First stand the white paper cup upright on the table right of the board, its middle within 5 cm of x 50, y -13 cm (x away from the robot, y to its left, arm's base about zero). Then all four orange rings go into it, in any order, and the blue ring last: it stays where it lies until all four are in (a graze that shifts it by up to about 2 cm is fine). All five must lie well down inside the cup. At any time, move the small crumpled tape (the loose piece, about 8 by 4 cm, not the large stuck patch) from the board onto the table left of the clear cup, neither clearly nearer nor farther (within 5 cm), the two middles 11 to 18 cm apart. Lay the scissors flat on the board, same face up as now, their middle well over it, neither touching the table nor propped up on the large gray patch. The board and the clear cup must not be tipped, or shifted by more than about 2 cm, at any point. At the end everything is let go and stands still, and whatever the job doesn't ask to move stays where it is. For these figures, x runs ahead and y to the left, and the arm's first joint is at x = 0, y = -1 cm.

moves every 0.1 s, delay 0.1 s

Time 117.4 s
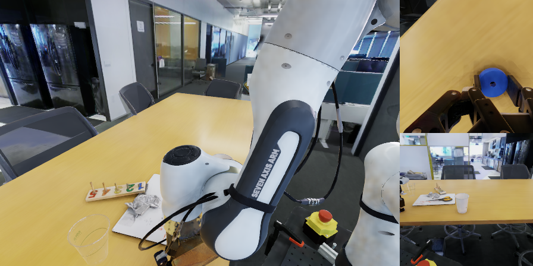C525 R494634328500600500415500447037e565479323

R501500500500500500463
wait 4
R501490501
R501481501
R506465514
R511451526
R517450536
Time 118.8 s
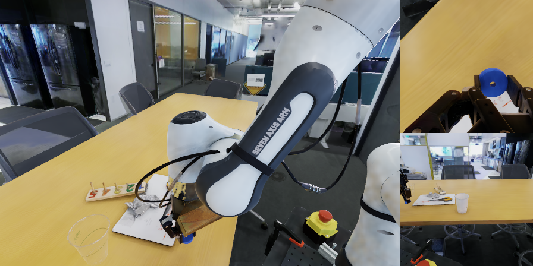C525 R496619342499600502414500448037e579474320

R522482529498498499490
R523480535498498499490
R520483527
R520483528
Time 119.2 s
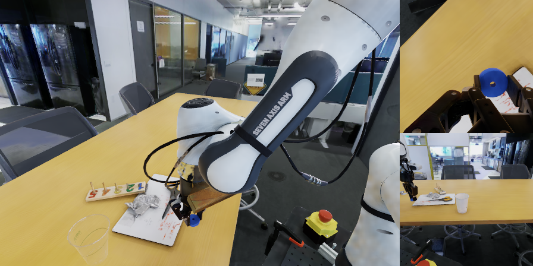C525 R500615353500600502414501448037e584474320

R520483530497499499490
R521482535497499499490
R517484527
R515484529
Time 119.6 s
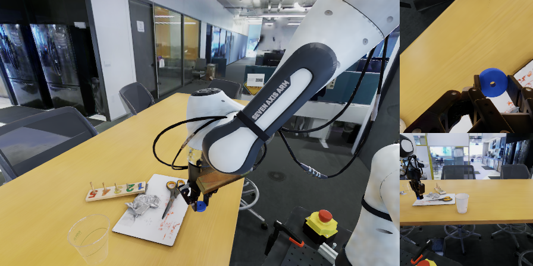C525 R505612363500600502414501449037e587473320

R515484531498498500490
R517484537498498500490
R514486529498498500490
R515486531498498499490
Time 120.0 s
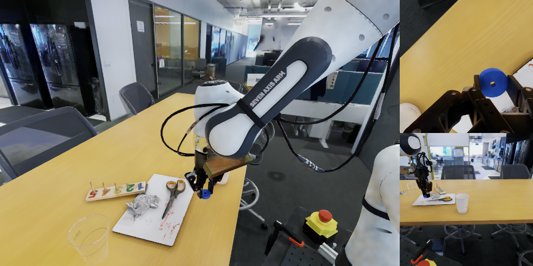C525 R509609373499600501414500449037e589473321

R515486533498497499490
R517485538498497499490
R514488531498498499490
R515489533498498499490
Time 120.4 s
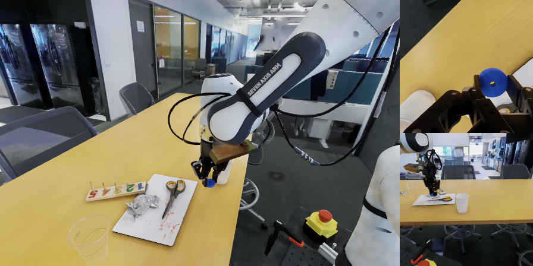C525 R513606383499600501414500449037e590473323

R514491535498497499490
R516491540498497499490
R512493532498497498490
R513494534498498498490
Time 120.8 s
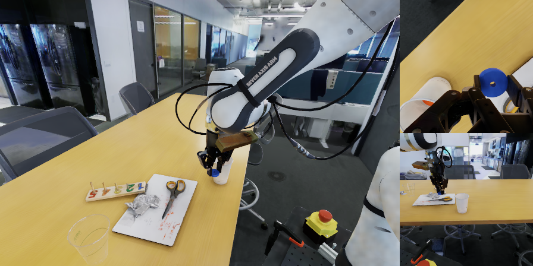C525 R517604393499600502414500449037e590473324

R512495536498497498490
R514494541498497499490
R512495533498497499490
R511497531497498499490
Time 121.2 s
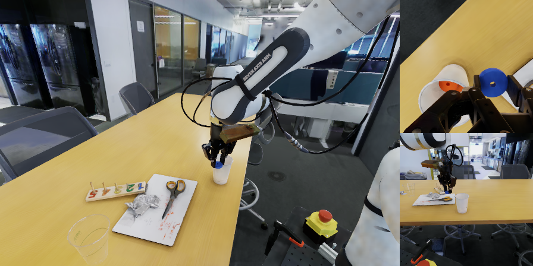C525 R521602404499600502414500449037e588474327

R509498528497498499490
R508498526497498499490
R507498524497498500490
R505498520497498500490
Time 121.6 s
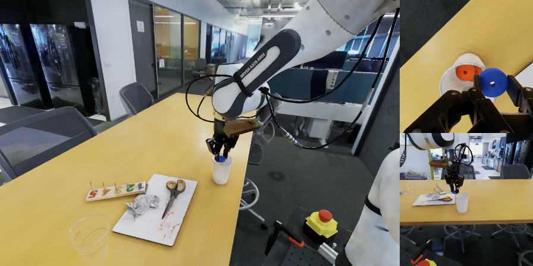C525 R525602413500600503414501449037e586474331

R503498513496498500490
R501499510496498500490
R500500508496498501490
R500500507496498501490
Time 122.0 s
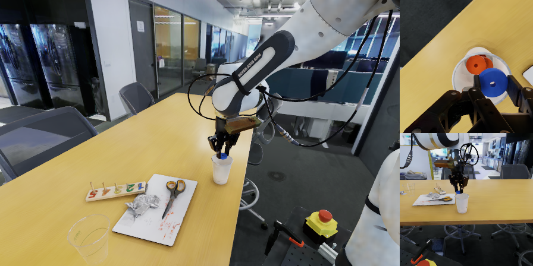C525 R526602418501600503414502449037e585475333

R501501507496498501490
R501501507497498501490
R501501507497498502490
R499500505497498502490
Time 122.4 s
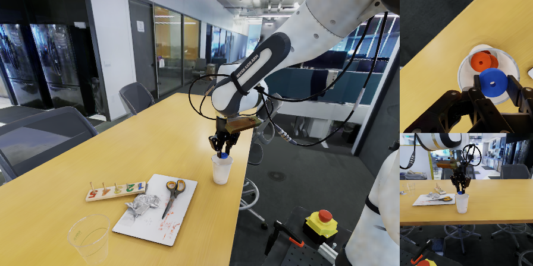C525 R528603421502600502414503448037e583476334

R498499503497498502490
R497498502497499502490
R496497500497499502490
R497497500497499502490
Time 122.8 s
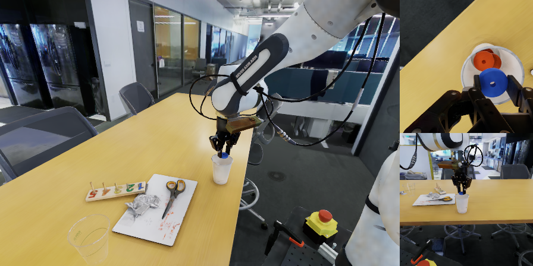C525 R528604422502600502414503448037e583476335

R497497499497498502490
R497498499497498502490
R497498499497498502490
R497498499497499502490
R497498499497499502490
R497498499497499502490
R497498499497499502490
R497497499497499502490
R498498499497499501490
R498498499
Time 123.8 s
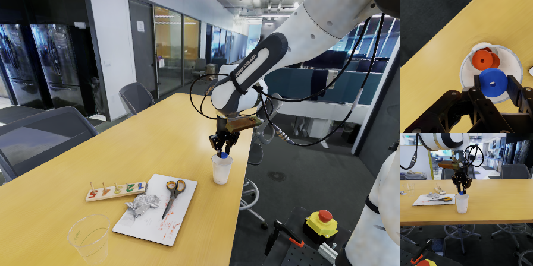C525 R528603422500600501414501448037e583476335

R498499498
R498499498
R498499498
R498499498
R498499498
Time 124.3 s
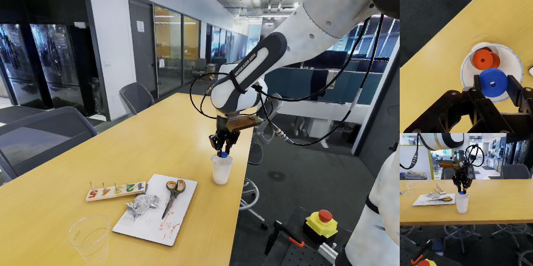C525 R528603422500600501414501448037e582476336

R499499498
hold
hold
hold
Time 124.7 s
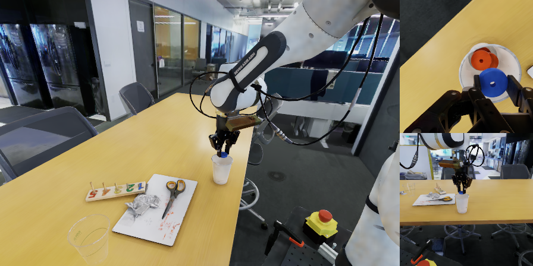C525 R527603422500600499415500448037e582476336

R500509499
R500518500
R500530500
R500538501
R499537502
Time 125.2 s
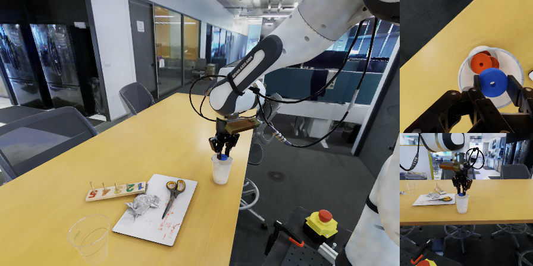C525 R527607421501600498415500448037e580477338

R500533501
R500521501502499501514
R500510500
R500503500503500502500
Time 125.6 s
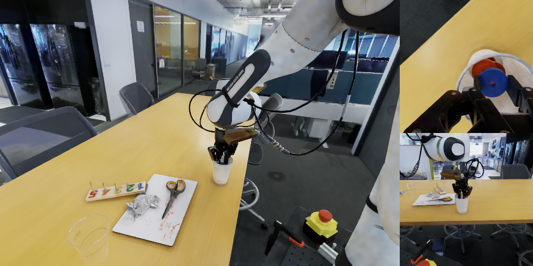C525 R527616421502600497415500447037e576480342

R500499500503500502496
R500499500502500502495
R501499499502500502494
hold
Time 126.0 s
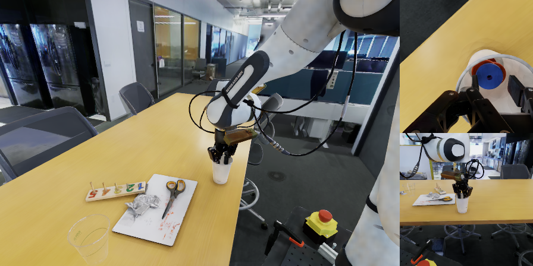C525 R527617422501600498415500447041e575480342

hold
hold
hold
R500499498
